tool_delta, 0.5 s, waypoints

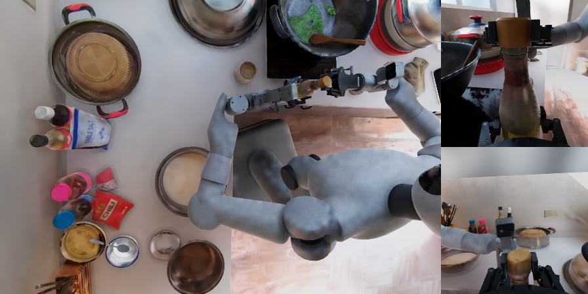R 462 662 149, -97 -24 -9, -9 -1 100, 31. L 454 772 146, 97 4 24, 24 0 -97, 52. Camera 898, 20 98 -6, 98 -20 0

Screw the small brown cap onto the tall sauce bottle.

R499496500472500493469 L489503498537500498459
